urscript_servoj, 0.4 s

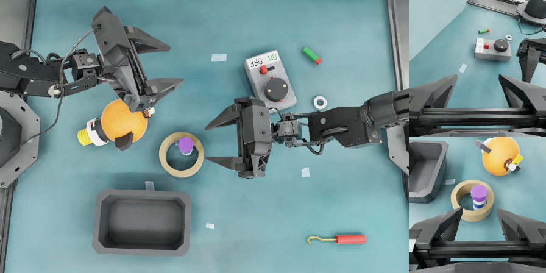R joints 3 14 43 0 -34 -1, -17 6 81, -3 88 -48, 100 4 1, 55. L joints 16 -11 57 -15 -21 8, 115 89 155, 31 -85 -43, -92 -38 7, 67. Camera -151 35 781, 20 -2 -98, 0 -100 2
servoj([0.0561, 0.2516, 0.7469, 0.0059, -0.6005, -0.0248]) # right
rq_move(46) # right
servoj([0.2729, -0.1971, 0.9915, -0.2629, -0.3725, 0.1334]) # left
rq_move(0) # left

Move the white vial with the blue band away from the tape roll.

servoj([0.0543, 0.2507, 0.7317, 0.0007, -0.6000, -0.0150]) # right
rq_move(49) # right
servoj([0.2736, -0.1979, 0.9868, -0.2544, -0.3771, 0.1339]) # left
